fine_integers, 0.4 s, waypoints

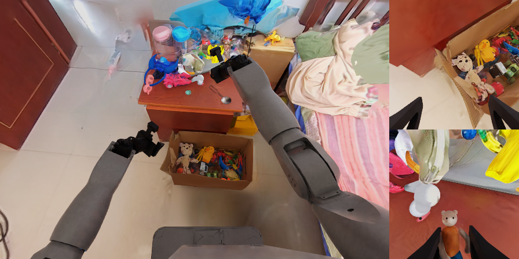R 818 -36 570, 54 35 -76, 55 -83 1, 30. L 540 236 429, 51 -43 -74, -64 -77 0, 71. Base. Camera 161 60 1244, 47 0 -88, 0 -100 0
81808,-3556,57029,-26594,-8108,-9851,2951,53960,23645,42893,25641,-9307,9832,7104,0,0,0

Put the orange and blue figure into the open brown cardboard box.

66383,-3849,57309,-26014,-8147,-10574,0,53958,23630,42890,25634,-9321,9817,7154,-12,6,2
